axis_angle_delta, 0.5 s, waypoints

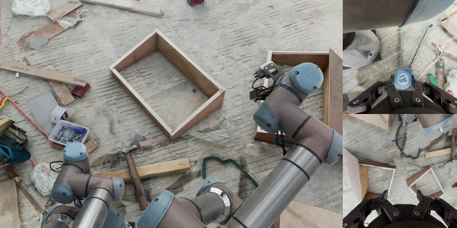R 376 -297 409, 45 2 -89, -1 100 2, 88. L 150 366 26, -19 5 -98, 28 96 0, 54. Camera -289 24 1305, 56 1 -83, 1 -100 0

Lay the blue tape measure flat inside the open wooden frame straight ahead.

left position: 0.3 -0.2 6.5; rotation: 0.01 0.00 -1.00 0.7; gripper: 1.4
